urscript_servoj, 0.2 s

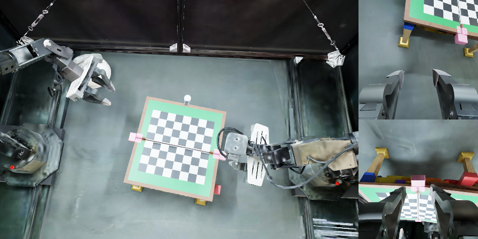R joints 9 -27 46 -19 43 29, -3 -167 160, 16 48 -86, -98 16 -9, 34. L joints 61 -10 43 -49 62 -93, 167 204 149, -26 -63 -73, -96 11 25, 44. Camera -184 -12 924, 35 0 -94, 4 -100 1
servoj([0.1484, -0.4698, 0.8107, -0.3382, 0.7583, 0.5031]) # right
rq_move(119) # right
servoj([1.0729, -0.1688, 0.7438, -0.8582, 1.0863, -1.6154]) # left
rq_move(79) # left

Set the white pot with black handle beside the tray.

rq_move(118) # right
servoj([1.1196, -0.1588, 0.6680, -0.7164, 1.0967, -1.7583]) # left
rq_move(76) # left
